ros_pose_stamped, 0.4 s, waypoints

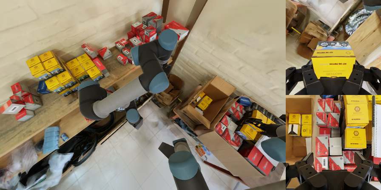R 427 -376 459, 34 -5 -94, -14 -99 0, 85. L 329 323 533, 20 13 -97, -52 85 1, 64. Camera -56 142 1049, 30 25 -92, 65 -76 1
right_pose: {position: {x: 0.4265, y: -0.3761, z: 0.4592}, orientation: {x: 0.982, y: -0.070, z: 0.174, w: 0.013}}
right_gripper: {position: 0.0850}
left_pose: {position: {x: 0.3290, y: 0.3231, z: 0.5334}, orientation: {x: -0.269, y: 0.955, z: 0.037, w: 0.117}}
left_gripper: {position: 0.0635}

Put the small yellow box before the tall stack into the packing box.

right_pose: {position: {x: 0.4266, y: -0.3760, z: 0.4594}, orientation: {x: 0.982, y: -0.070, z: 0.175, w: 0.013}}
left_pose: {position: {x: 0.4127, y: 0.1726, z: 0.5052}, orientation: {x: -0.169, y: 0.978, z: 0.022, w: 0.121}}
left_gripper: {position: 0.0633}
